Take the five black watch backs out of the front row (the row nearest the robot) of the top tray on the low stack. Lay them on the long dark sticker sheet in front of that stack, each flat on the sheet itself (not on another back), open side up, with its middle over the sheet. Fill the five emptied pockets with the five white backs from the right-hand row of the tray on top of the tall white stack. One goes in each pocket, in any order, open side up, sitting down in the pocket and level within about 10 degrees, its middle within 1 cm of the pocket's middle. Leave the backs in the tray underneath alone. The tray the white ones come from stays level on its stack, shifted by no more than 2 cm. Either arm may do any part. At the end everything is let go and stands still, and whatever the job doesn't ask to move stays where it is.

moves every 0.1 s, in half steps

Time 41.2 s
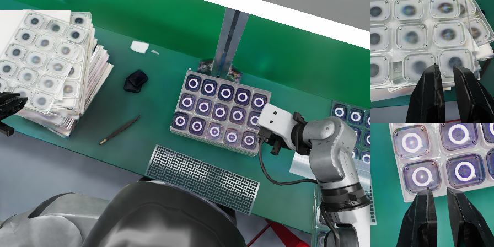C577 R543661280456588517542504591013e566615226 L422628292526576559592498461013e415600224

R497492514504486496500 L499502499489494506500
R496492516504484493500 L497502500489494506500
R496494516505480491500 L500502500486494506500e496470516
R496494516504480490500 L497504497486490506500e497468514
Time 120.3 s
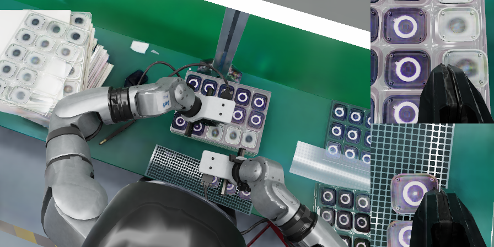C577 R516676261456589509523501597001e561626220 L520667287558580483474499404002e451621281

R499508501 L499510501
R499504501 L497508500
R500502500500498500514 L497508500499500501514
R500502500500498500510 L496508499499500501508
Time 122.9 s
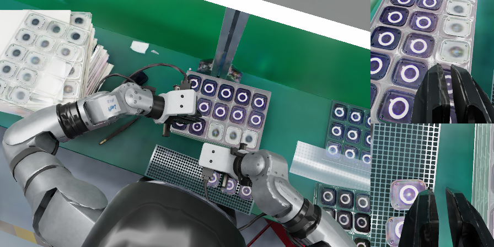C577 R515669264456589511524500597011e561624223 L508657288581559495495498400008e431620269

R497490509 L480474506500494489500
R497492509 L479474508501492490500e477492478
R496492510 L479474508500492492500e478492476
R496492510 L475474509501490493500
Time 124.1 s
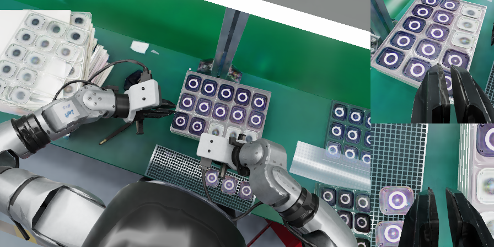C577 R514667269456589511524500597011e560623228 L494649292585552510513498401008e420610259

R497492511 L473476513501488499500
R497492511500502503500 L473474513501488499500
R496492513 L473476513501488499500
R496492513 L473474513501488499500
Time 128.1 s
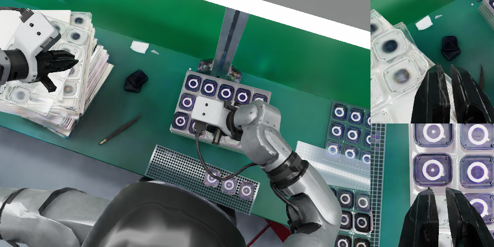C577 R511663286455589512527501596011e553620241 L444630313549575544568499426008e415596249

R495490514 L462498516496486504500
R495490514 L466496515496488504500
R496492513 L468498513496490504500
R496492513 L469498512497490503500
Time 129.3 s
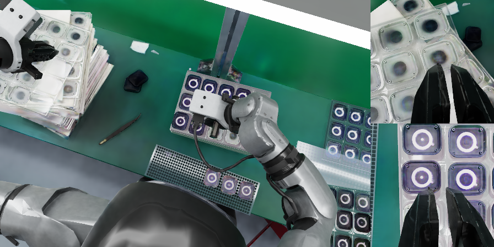C577 R510662289455589512527501596011e551619244 L434630317536581547579500439008e416593252

R496498507 L487500507493478502500
R496498507501502501500 L487502505492478503500
R496498507 L487502505492478503500
R497498506 L486506503492478503500
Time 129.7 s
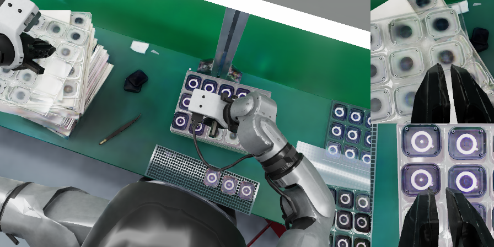C577 R510663289455588512527501596011e551619244 L432629318528583548586500450008e417592255

R499498504 L489506503493482502500
R499498504 L490508502492482503500
R496500504 L492510503492480503500
R496500504 L492512503492478503500
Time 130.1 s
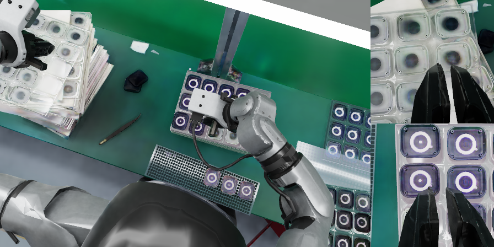C577 R509663290455588512528501596011e550619244 L431630319521585548591500459008e418591257

R497502503501500501500 L492514503490478502500
L492512500490482502500
L496508499493488502500
L494506497496494499500
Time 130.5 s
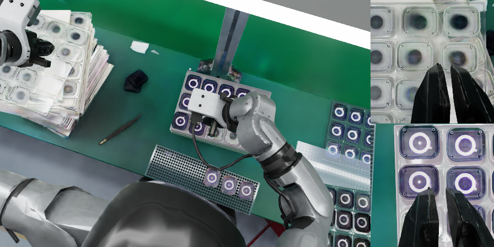C577 R509663290454588512527501596011e550619244 L431632320516587547594500467008e419591259

hold
hold
L494502500
hold
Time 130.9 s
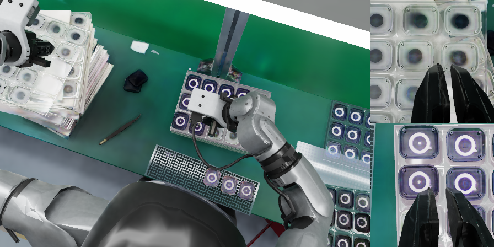C577 R509663290454588512527501596011e550619244 L430632320516587547595499468008e419591259

hold
hold
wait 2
R494504500 L503502503
R490508502 L503506506
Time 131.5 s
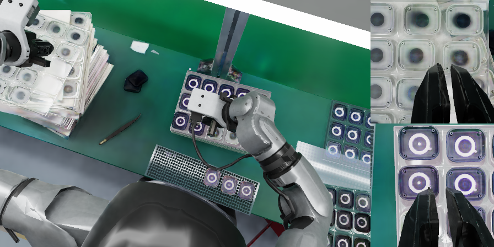C577 R509663290454588513528501596011e550619244 L430632320516587546595500468008e419590259

R489510503 L506506508
R492512500 L504506507
R494510500 L503504506
R496510499 L503506506
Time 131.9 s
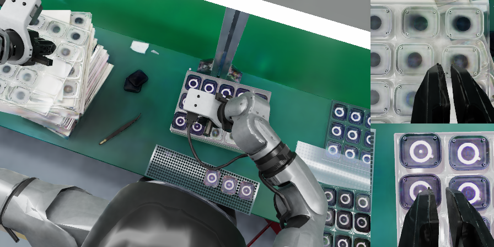C577 R507665290453587512528501596011e548620245 L431633321516587546595499467008e420590260

R497508500 L503508506
R499508499 L503510506
R500508500 L503508503
R503508500 L503506503
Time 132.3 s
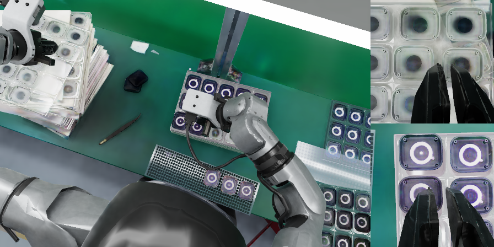C577 R506666290453587512528502596011e548621245 L431635321516587546595499467008e420590260

R503508500 L503506503500502500500
R503508500 L501508501
R503508500 L503506503
R503508500 L501506501
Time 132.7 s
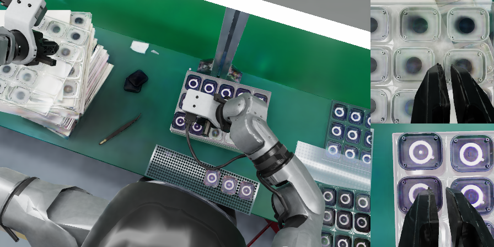C577 R506666290453587512528502596011e548621245 L431636322516587546594500467008e420590260

R503510500 L503508500
R501510499 L503506500
R501510499 L503506500
R503510500 L501506499
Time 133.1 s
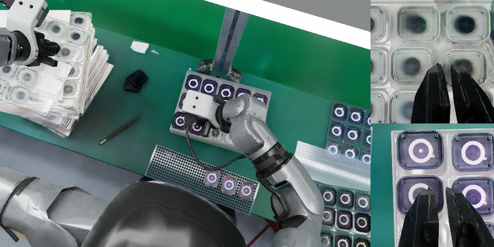C577 R506668290453587512528502596011e547621244 L431637322516587546594500467008e420590260

R503510500 L501506499
R503508500
R501506499
R501506499
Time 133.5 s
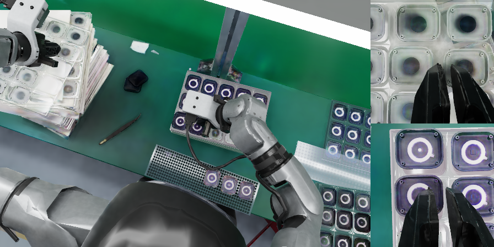C577 R506668291453587512528501596011e547622244 L431637322516587546594500467008e420590260

R501506499
R501506499
R503506500
R503506500
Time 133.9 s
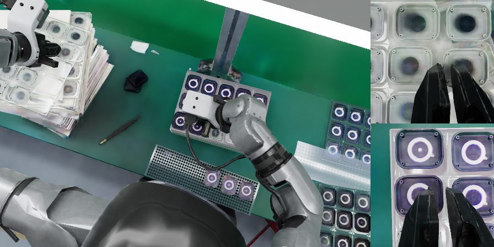C577 R506668291453587512527501596011e547622244 L431637322516587546594500467008e420590260

R503504500
R504504498
R504504498
R503504500
R501504499
R503504500
R503504500
R503504503
R504504504
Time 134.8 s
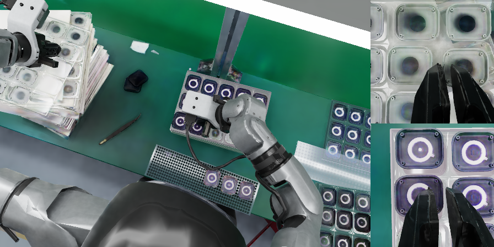C577 R506668291453588512527501596011e547622244 L431637322517587546594499467008e420590260

R504504504500502500490 L500500500500500500493
R504504504501502499490 L500500500500500500493
R504504501500502500495
R504506498
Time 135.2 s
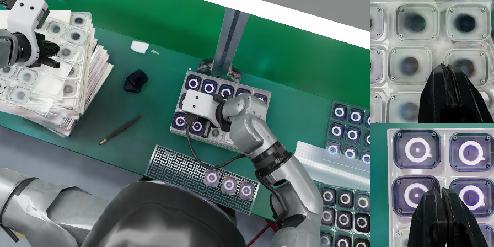C577 R506668291453587513527501596003e547621245 L431637322517587546594499467001e420590260

R501504499
R501504499
R501498499 L500494500
R501492499 L500488500
R501484499 L500480500
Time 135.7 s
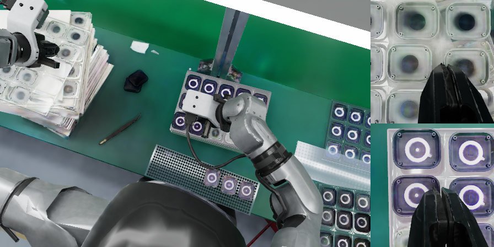C577 R506668291454588513527501596003e547621245 L431637321516588545594499467001e420590260

R501476499 L499474504
R500468500 L499470504
R497464503 L500470506
R497470500 L508474500511512497500
